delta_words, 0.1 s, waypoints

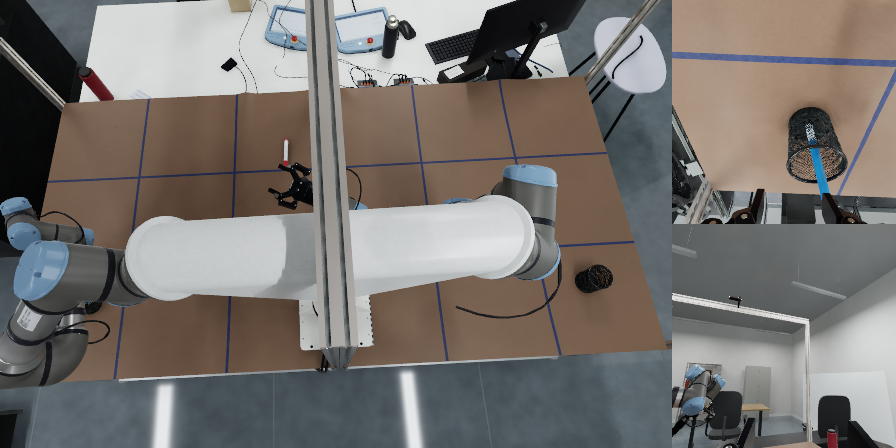R -213 1233 617, -91 -28 31, 32 0 95, 87. L -984 1443 324, 3 81 -59, 100 0 5, 59. Camera 1615, -1 94 35, 100 1 0

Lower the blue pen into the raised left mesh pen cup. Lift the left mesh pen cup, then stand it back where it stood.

R right 0 tipaway 0 open 1 L up 6 away 3 tipaway 0 open 28
